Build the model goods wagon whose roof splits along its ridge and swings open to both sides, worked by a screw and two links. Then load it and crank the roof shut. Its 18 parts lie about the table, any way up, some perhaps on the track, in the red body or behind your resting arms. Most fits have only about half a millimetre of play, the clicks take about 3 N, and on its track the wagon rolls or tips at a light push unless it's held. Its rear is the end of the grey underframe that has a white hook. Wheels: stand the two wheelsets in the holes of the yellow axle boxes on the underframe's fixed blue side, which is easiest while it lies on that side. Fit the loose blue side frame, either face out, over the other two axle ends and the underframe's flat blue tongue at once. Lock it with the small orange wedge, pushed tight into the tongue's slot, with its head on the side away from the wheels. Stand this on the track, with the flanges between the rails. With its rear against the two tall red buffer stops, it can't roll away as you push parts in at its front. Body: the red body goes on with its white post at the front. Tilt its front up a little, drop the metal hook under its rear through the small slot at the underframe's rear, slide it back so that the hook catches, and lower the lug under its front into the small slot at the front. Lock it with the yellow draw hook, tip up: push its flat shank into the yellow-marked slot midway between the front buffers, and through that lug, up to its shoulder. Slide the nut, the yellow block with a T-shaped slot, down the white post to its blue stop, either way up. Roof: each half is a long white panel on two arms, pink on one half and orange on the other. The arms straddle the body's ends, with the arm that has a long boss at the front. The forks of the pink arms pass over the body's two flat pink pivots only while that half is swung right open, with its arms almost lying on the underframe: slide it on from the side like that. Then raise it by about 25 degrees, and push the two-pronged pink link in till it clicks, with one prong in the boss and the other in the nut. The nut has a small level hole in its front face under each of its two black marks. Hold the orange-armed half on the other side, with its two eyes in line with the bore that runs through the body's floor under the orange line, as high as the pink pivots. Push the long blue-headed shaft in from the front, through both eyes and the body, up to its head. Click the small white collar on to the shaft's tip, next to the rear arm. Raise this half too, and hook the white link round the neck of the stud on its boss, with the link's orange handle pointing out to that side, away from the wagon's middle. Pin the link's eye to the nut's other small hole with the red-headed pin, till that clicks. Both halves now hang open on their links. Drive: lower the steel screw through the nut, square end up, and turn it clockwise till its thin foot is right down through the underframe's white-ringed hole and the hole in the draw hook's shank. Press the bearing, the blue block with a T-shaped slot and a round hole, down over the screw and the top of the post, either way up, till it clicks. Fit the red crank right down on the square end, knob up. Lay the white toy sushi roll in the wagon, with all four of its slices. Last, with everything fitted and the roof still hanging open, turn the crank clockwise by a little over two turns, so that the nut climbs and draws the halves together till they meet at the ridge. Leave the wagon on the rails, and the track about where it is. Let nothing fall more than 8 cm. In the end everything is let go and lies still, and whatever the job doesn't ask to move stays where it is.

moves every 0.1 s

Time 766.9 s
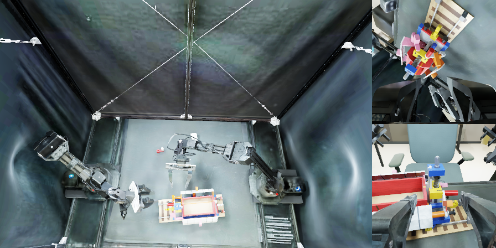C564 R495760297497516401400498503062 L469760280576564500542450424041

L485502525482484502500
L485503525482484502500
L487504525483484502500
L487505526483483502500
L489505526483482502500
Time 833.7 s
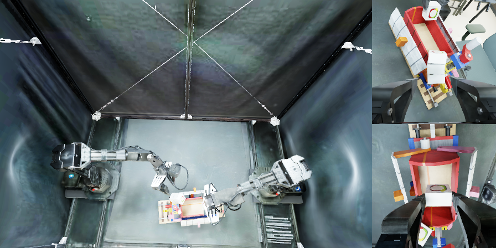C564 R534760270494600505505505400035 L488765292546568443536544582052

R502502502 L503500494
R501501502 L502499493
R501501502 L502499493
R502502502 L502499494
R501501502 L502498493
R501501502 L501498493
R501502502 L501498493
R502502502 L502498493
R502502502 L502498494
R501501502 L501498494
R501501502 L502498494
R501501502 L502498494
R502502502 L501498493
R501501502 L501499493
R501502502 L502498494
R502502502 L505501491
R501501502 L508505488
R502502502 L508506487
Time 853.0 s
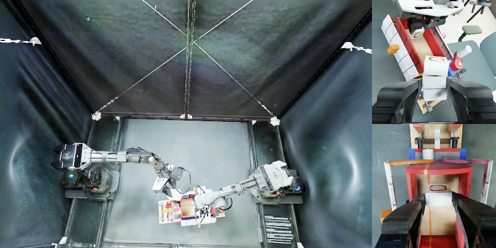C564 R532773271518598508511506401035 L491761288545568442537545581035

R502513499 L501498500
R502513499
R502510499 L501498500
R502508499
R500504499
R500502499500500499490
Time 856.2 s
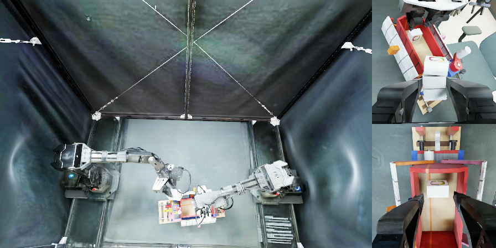C564 R532768271520598508511506401041 L491760288546568442537545581035

R503469500499500503500
R510467500499500507500
R517466500499500510500
R514478500499500508500
R519487500499499511500
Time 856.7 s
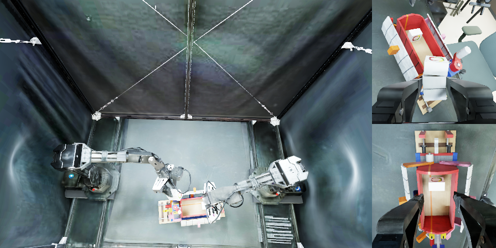C564 R539754272509599506510505401041 L491760288546568442537545581035

R524492502498500516500
R528493501498500522508 L508497500504498504490
R527498501498500522508 L516493498507496508490
R527502501498500522509 L521492495509496510490
R526504502498500522505 L521494492510496511490
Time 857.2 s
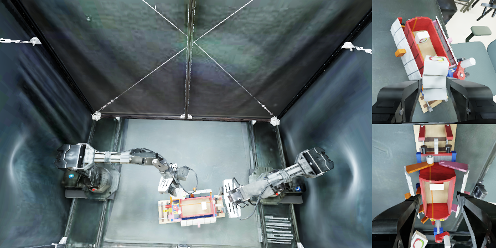C564 R553751273475597502507504400051 L496757288543576450526542587035

R526504501498499522507 L521495493511496512490
R525505501498499521505 L521495493511496511490
R526505501498499521507 L520498492511496511490
R525505501499499521505 L519499490511496511490
R515506500500498513500 L517502488511496512490
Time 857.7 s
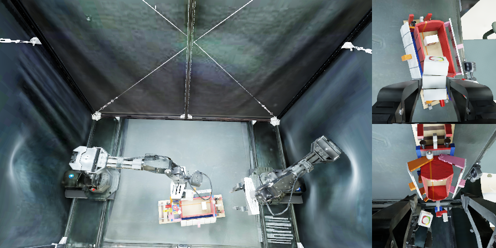C564 R567752275444583497505500400061 L504755286532589467510532594035

R506507498502497505500 L516503487511496512490
R498507500 L514506486511496512490
R498508499 L513507485511495511490
R498507498 L512508483511495511490
R498507498 L511508482511495511490
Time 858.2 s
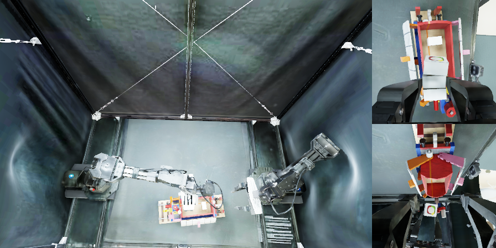C564 R568752275441581497506501400061 L510756281519596481497520598035

R498508498 L510511483511495512490
R498507498 L510512484510495511490
R498508498 L508516486509496509490
R498508498 L505518488507498506490
R498508498 L503513491505499504490
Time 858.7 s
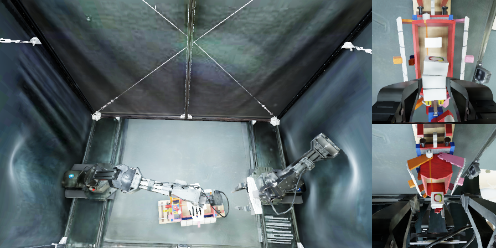C564 R568752275441581497506501400061 L514762274504600495488506599035

R498507498 L502509494503499501490
R498507497 L500508497
R498507498 L500508498
R498507498 L498508498
R498508498 L498505498
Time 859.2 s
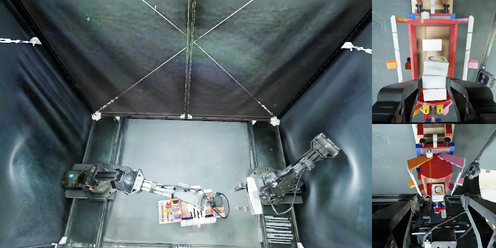C564 R568752275441581497506501400061 L515769273502600497487504599035

R498507498 L498502498
R498507498 L498499498
R498507498 L498496499
R498507498 L497493498
R498507498 L498493499
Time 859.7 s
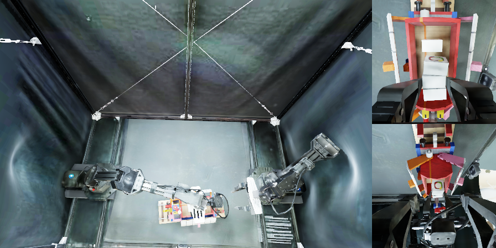C564 R568752275441581497506501400061 L515771273502600497486503599035

R498507498 L499493500
R498507498 L499493499
R498507498 L498493500
R499507498 L498492500
R499508498 L498492500
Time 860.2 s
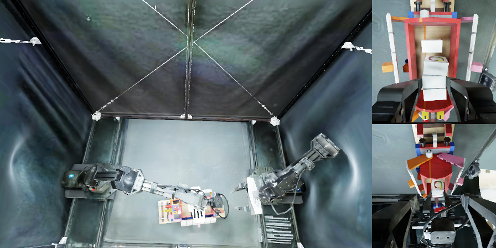C564 R568752275441581497506501400061 L515772273502600497486503599035

R498507498 L498491500
R499507498 L498491500
R499507498 L498491500
R499507498 L498491500
R499506498 L498492499
R498505498 L498493499
R498506499 L499495498
R499506498 L499496498
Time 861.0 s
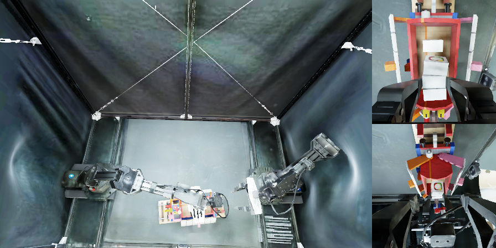C564 R568752275441581497506501400061 L515771274503600497487503599035

R498505498 L498496498
R499506498 L499496499
R498506499 L498496498
R499506499 L499496498
R499506498 L499496498
R499506498 L499497498
R498506499 L499496498
R498506498 L499496498
R499506498 L499498498
R498505498
R498506498 L500498500
R499506499 L500498500
R499506498 L500498500
R499506498
R498507498
R498505498
R499506498
R499506498 L500508500500500501490
R498506499 L501516503
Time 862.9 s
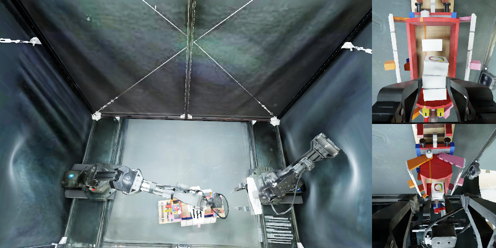C564 R568753275441581497506501400061 L515771273503600498487503599035

R498506498 L501521504
R498506498 L502519504
R499506498 L502515504
R499506498 L502512504
R499506498 L502511504
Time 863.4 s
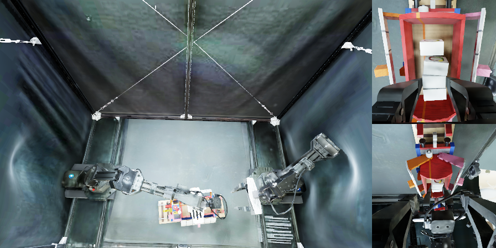C564 R568753275441581497506501400061 L515777273503600498487503599035

R499506499 L502511504
R499506498 L501513504
R498506499 L502512504
R499506498 L501510504
R498505498 L501506504
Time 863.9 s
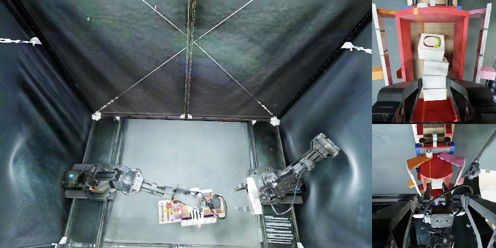C564 R568753275441581497506501400061 L515780273503600498487503599035

R499506499 L501505504
R498506498 L501501502
R498505498 L501498501
R499506498 L502499501
R499506499 L503499501
R498506499 L503501500
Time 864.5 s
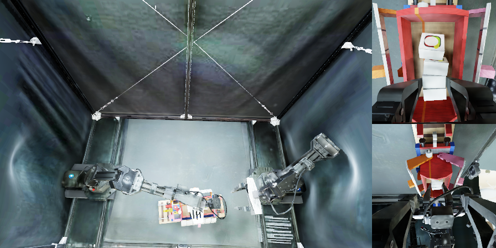C564 R568753275441581497506501400061 L515779273502600498487502599035

R498506498 L503503501
R499506499 L503502500
R499506498 L503502501
R498506499 L503502501
R499506498 L503503501
R499506499 L503503501
R498506499 L502504501
R498506498 L502503501
R499506499 L502504501
R499506498 L501505501
R498506499 L502505501
R498506498 L502504501
R499506498 L504505502
R499505498 L507505504
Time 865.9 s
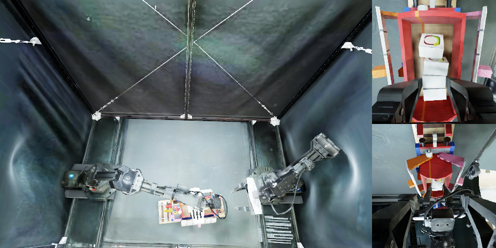C564 R568753275441581497506501400061 L515778273503600498487503599035

R498506499 L508507504
R498506499 L508509504
R498506499 L507510504
R499506498 L507510505
R499506498 L506510505
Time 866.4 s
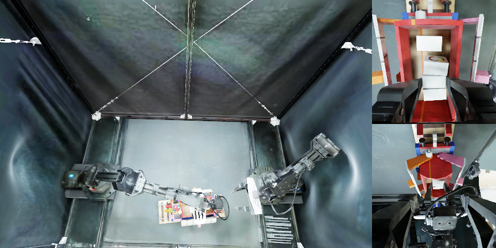C564 R568753275441581497506501400061 L517779273503600498487503599035

R499506498 L504509506
R498505499 L503506504
R499506498 L501504503
R498505498 L501505503
R499506499 L502505504
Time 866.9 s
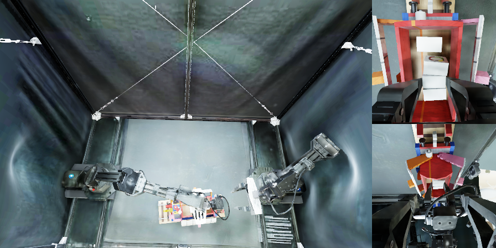C564 R568753275441581497506501400061 L518779273503600498487503599035

R498506498 L502506504
R498506499 L502505504
R499506499 L502506504
R498506498 L502506503
R498506499 L502506502
R498506498 L502505503
R499506499 L502505504
R499506498 L502505503
R498506499 L501505503
R499506499 L502505503
R499506498 L502505503
R499506498 L501505503
R498505499 L501505503
R498506498 L502504504
R499506498 L502505504
R499506499 L504507506
R498506499 L505509508
R499506498 L505509508
R498505498 L506509509
R499506499 L505509510
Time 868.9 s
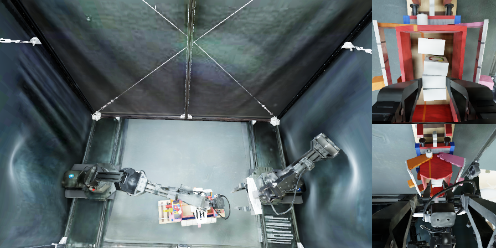C564 R568753275441581497506501400061 L519780274503600498487503599035

R498506498 L504507508
R498506498 L504507508
R499506499 L503504505
R498505498 L501504504
R498506499 L501504503
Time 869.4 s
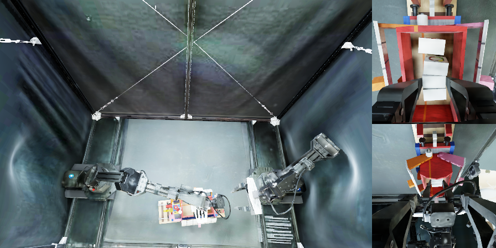C564 R568753275441581497506501400061 L519780274503600498488503599035

R498506498 L501504504
R499506498 L502504504
R498506499 L502504504
R499506498 L502504504
R499506498 L501504504
R499506498 L502505505
R498506499 L501505504
R499506498 L501506505
R499504499 L502504504
R499504499 L501505503
R499504499 L501505503
R499504499 L502506505
R499503499 L501505504
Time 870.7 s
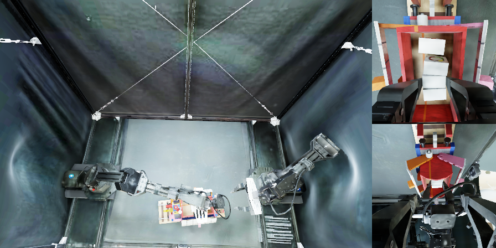C564 R568753275442581498506502400061 L519780274503600498488503599035

R499504499 L502504504
R499503499 L502504504
R499502499 L502505504
R499502499 L501505504
R499502499 L501505504
R499502499 L501505505
R500502499 L502505505
R499503500 L501506504
R499502499 L502505505
R499502499 L501505504
R499502500 L501505505
R499502500 L501505504500499500514
L501506504500499500507
R499502500 L501505505500499501505
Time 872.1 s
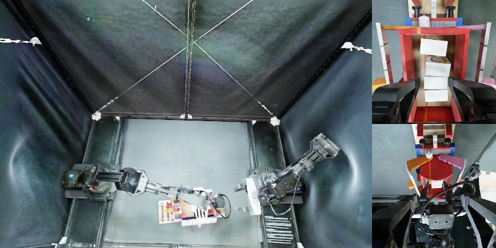C564 R568753275442581498506502400061 L520781274504600498487503599043

R500502499 L500503503
L499503502
L500503501
L500503502
L500503502
L500503502
L501503502
L501503502
L500503502
L500503502
L500503502
L500503502
L500503502
L500503502
L500503502
L500503501
L500503501
L500495501
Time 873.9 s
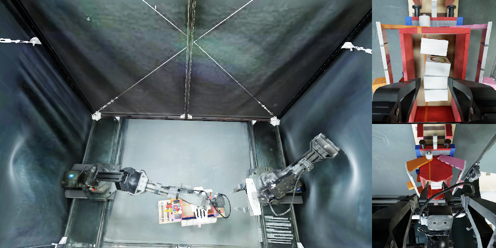C564 R567754274442582498507502400061 L519781275503600497487503599042

L499489500
L499484500
L500482499
L499476499
L497472498
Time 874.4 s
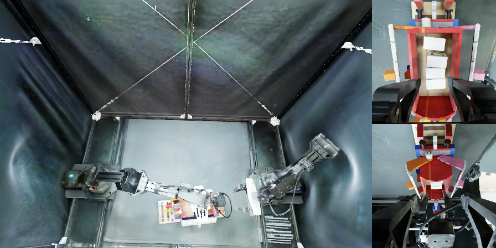C564 R567754274442582498506502400061 L519772275503600497487503599042

L494466497500498500500
L492462497500496500500
L488464496500489500500
L484466494500483501500
L481470493499480501500
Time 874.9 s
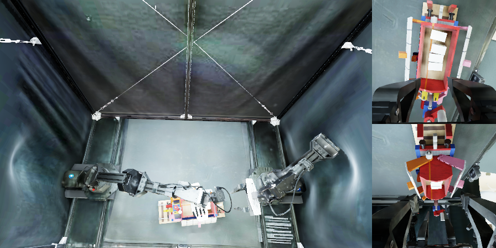C564 R567754274442582498506502400061 L514756274503600498470503595042

L480473494499480500500
L477478494499480500500
L473480494499480500500
L470489494499480500495
L470495494499483500495
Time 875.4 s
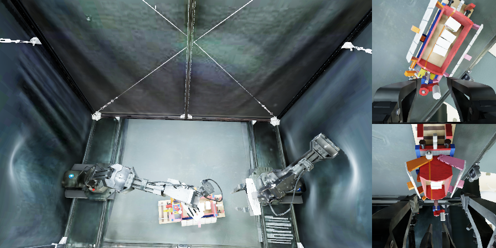C564 R567754274442582498506502400061 L504749272503600498441503580039

L473499494500487500500
L478501496500490500500
L482502496500492500500
L485502497500493500500
L487502498500495500500
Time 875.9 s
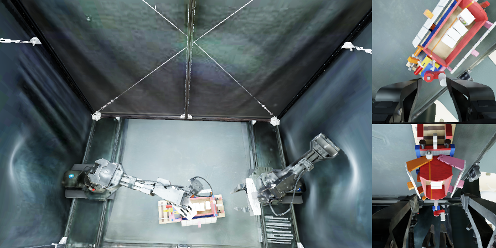C564 R567754274442582498506502400061 L495749271504600498429504570037

L488502497501496500500
L489501497500496501500
L490502497500496501500
L490502498500496501500
L493502497500475501500
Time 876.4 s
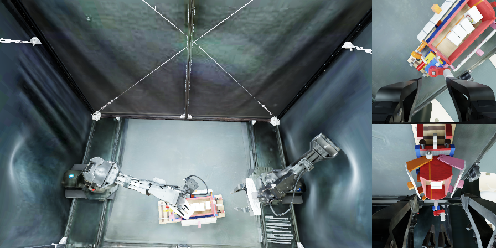C564 R567754274442582498506502400061 L492749270504600499421504562037

L495501497499454501500
L497502499499443502500
L497502499499442502500
L497503500499442502500
L497502499499442502500
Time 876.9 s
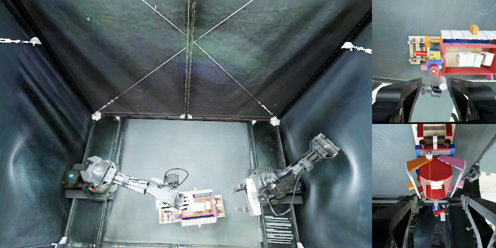C564 R567754274442582498506502400061 L492749268503600500403503476037

L498502500499441502500
L497503499499441502500
L497503499500464501500
L496503498500486501500
L497503499
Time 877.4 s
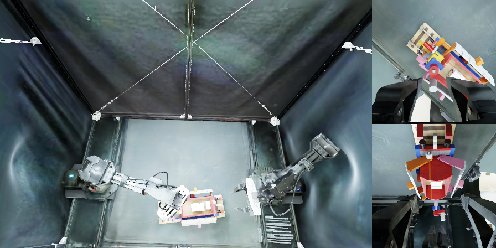C564 R567754274442582498506502400061 L493749267503600501435503424037

L497504499
L497504499
L497504499
L497503499
L497503499
L497503499
L497503499
L497502499
L497503499
L497503499
L497513498501501502500
L497523497501501503500
L497520498
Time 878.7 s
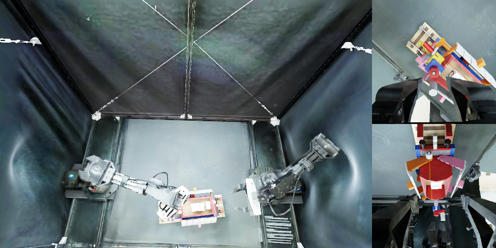C564 R567754274442582498506502400061 L493752266503600501435503424037

L496517498501500502500
L496516497500501501500
L496515498
L496516498
L497516498
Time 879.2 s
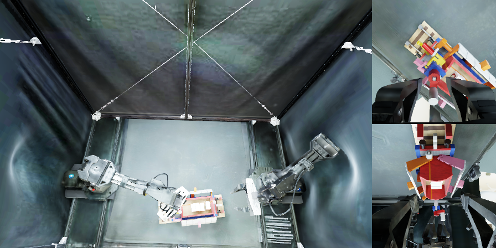C564 R567754274442582498506502400061 L493757266503600501435503424037

L497515498501500502500
L497514498
L497514498501501503500
L497514498501501503500
L497512498501501503500
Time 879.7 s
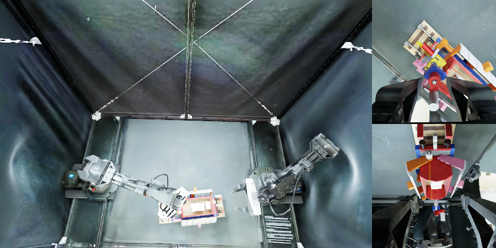C564 R567754274442582498506502400061 L493760266503600501435503424037

L496512498502501503500
L497508499
L498505500501500502500
L498505500
L498505499
L499506500
L499505499
L499505499
L498505499
L498505499
L498505499
L498505499
L498505499
L498505499
L499505499
L499505499
L499505499
L498505499
L498505499
L498505500
L499505500
L498505499
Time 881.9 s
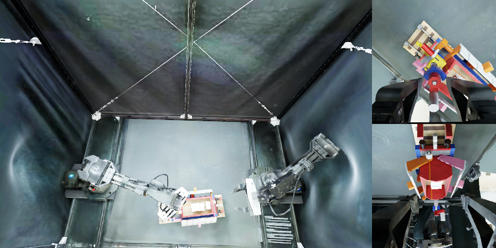C564 R567754274442582498506502400061 L493760266503600501435503424037

L498505499500500502463
L498505499500500502463
L498505499500500502477
L498505500501500502482
L498505499500501502482
L498505499500500502482
L498505499
L498505500
L498505500
L499505500
L498505500
L498505500
L498505499
L499505499
L499505500
L499505500
L498505500
L499505500
L499505500
L499506500
L499505501
L499505501
L499505500
L499505500501518501490
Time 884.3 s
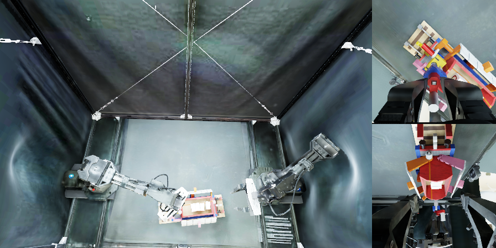C564 R567754274442582498506502400061 L493760266503600501435503424019

L499505500502536501490
L498505500502546501490
L499505500502547501490
L500505500502547501490
L501505499502547501490
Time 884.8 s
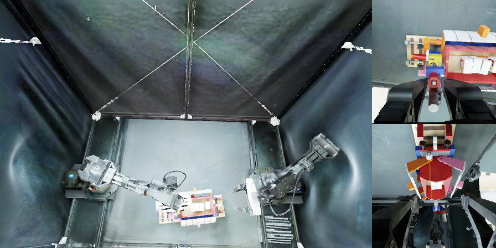C564 R567754274442582498506502400061 L491760268505600500401505489019

L501505499503548501490
L501505500503548501490
L501505500502548500490
L501505500502548500490
L501505499502548500490
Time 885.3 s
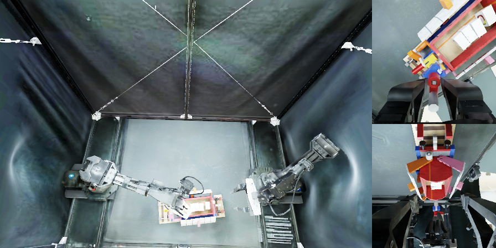C564 R567754274442582498506502400061 L490760270505600499417505556019

L501505499503547501490
L501505499503547500490
L501505498502548500490
L501505498502530500490
L501506498501512501490
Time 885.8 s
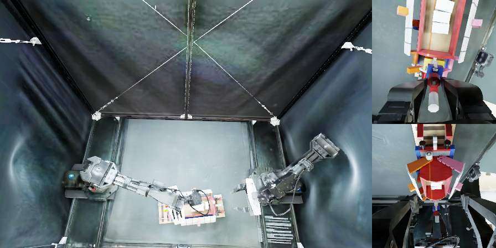C564 R567754274442582498506502400061 L492760272504600497473504596019

L501505498501503501490
L501505498
L501505498
L501505498
L501505498
L501505499
L501504498
L500505498
L501505499
L500505498
L501505499
L500505498
L500505498
L500505499
L501505499
L500505498
L500505499
L500505498
L500505498
L500505498501519501490
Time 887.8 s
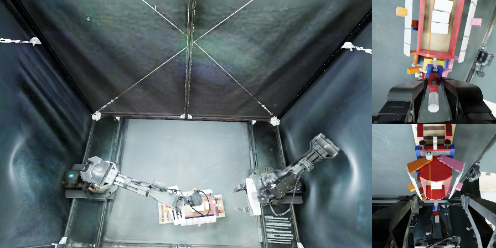C564 R567754274442582498506502400061 L492760272504600497478504598019

L500505499502536501490
L500504499502545500490
L500504498502546500490
L500505498502546500490
L499505498502547500490
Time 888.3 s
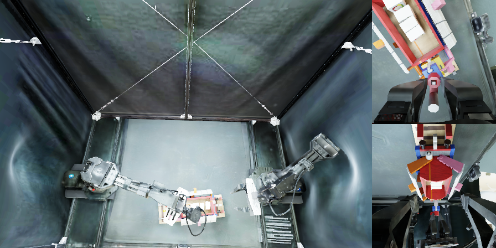C564 R567754274442582498506502400061 L494760272502600497547502588019

L500505499502547500490
L499504498502547500490
L498505498502547500490
L498504498502546500490
L497504498502546501490
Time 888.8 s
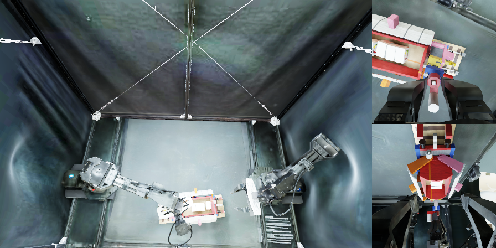C564 R567754274442582498506502400061 L497760271501600498595500532019

L497504498501546501490
L497504498501547501490
L496505499501547501490
L496504499501546501490
L497504499501546501490
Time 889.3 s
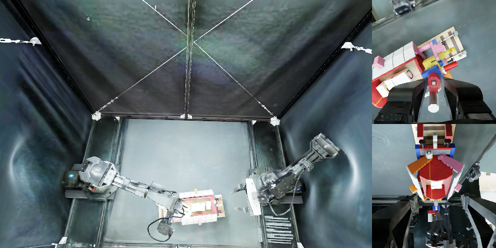C564 R567754274442582498506502400061 L497760268500600499590499457019

L496504498501546501490
L496505499501546501490
L496504500501546501490
L496505499501546501490
L496505500501546501490
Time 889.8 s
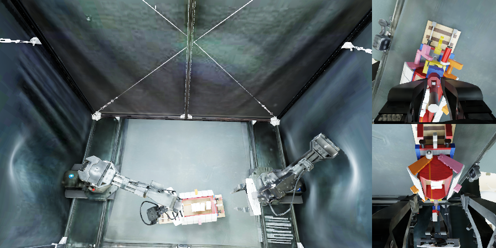C564 R567754274442582498506502400061 L496760267501600501535501406019

L496505500501546501490
L496504500501546501490
L496505500502545502490
L496505500501528502490
L497504499500511502490
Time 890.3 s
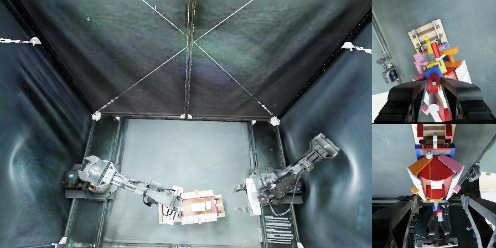C564 R567754274442582498506502400061 L494760266502600502475503403019

L497504500
L497504500
L497505500
L497505499
L497504500
L497504499
L496505500
L497504500
L497504500
L497505500
L497504500
L497504500499500502516
L497505499500500502516
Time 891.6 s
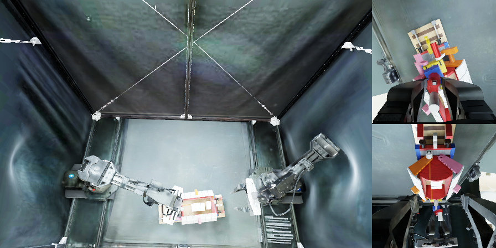C564 R567754274442582498506502400061 L494760266502600502474502404026

L496505500500500502513
L497504501
L497505501
L497504500
L497504500
L497504500
L497505500
L497504500
L497505500
L496504500
L497505500
L496504500
L496504500
L497504500
L497503500
L497504500
L497504500
L497504500
L497504500
L497493500
L497482500
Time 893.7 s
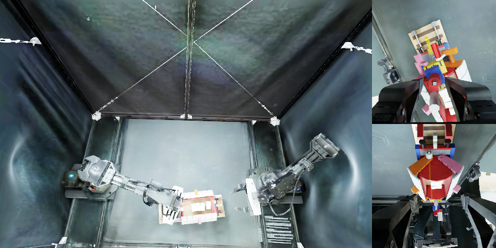C564 R567754274442582498506502400061 L494760266502600502473502404033

L498474500
L499470500
L499481500499477502500
L499493500498453502500
L499501499497440502500
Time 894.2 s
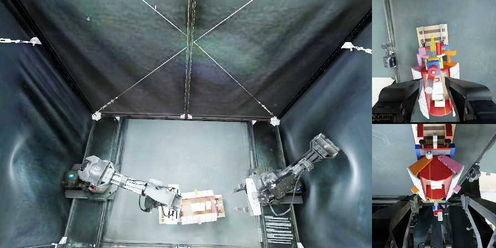C564 R567754274442582498506502400061 L495749267501600501511501401033

L499503499497438502500
L498502497497438502500
L498502497497438502500
L499502497497438502500
L499503497497438502500
